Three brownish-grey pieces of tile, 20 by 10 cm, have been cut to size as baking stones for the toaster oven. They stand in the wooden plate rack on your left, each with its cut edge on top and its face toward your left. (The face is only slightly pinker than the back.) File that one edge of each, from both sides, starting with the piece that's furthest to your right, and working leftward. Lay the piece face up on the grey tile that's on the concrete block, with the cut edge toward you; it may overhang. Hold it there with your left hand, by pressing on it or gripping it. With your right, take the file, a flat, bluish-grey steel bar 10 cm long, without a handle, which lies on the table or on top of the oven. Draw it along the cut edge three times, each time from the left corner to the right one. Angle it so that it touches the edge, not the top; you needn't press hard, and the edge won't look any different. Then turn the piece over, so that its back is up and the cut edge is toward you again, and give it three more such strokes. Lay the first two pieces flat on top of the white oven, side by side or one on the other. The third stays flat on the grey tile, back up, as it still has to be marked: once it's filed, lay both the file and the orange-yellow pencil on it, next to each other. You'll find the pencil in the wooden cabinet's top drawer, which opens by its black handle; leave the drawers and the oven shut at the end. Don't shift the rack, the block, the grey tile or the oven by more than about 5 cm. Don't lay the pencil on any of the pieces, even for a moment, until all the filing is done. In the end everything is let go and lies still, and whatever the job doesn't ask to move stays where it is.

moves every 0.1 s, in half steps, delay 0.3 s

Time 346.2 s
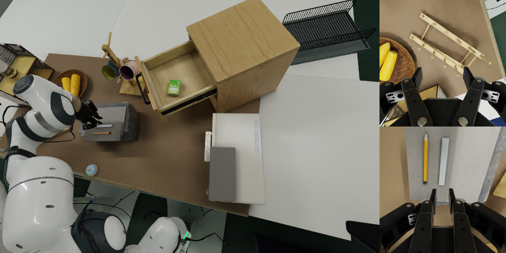C568 R368676329500600507491493599022e423599218 L241657343500600500435500424070e214606227

R578482554514482491500
R566486544511486493500
R568486546513484493500
R572484547512482491500
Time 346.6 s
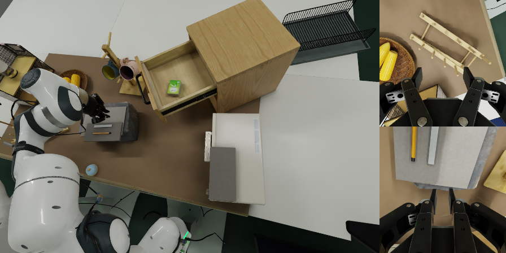C568 R378673335503599512483488598022e425598217 L241657343500600500435500424070e214606227

R580482551514480491500
R567486540510486491500
R569486541510486491500
R572486543510486491500
